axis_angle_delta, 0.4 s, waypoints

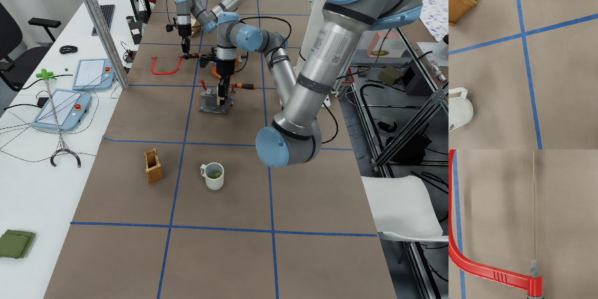R 649 -170 79, -2 41 -91, -2 -91 -41, 24. L 415 331 235, 5 34 -94, -15 -93 -34, 53. Camera 378 1110 998, 3 -57 -82, -100 -4 0

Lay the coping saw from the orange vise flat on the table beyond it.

right position: 1.0 0.1 -5.3; rotation: 0.89 -0.45 -0.06 0.2; gripper: 0.0
left position: -4.8 -16.3 -1.8; rotation: 0.97 -0.24 0.11 7.6
